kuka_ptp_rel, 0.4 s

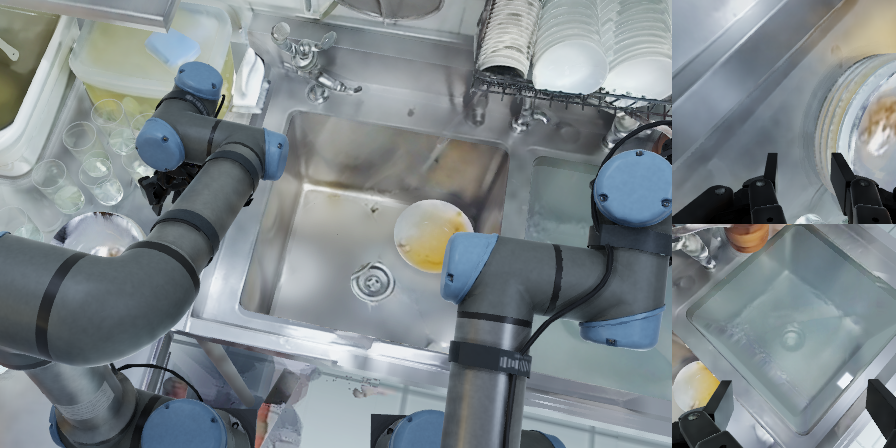R joints -97 -55 -111 -84 69 44, 282 -448 795, 27 -40 -87, -82 -57 0, 88. L joints 78 -80 111 -98 -75 124, 438 299 489, -31 33 -89, -57 68 45, 38. Camera -113 -48 1632, 42 2 -91, 4 -100 0

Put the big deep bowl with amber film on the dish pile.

L: PTP_REL {A1 -6.92, A2 3.50, A3 2.38, A4 -12.89, A5 -8.26, A6 0.59}
L: GRIP(37.1)
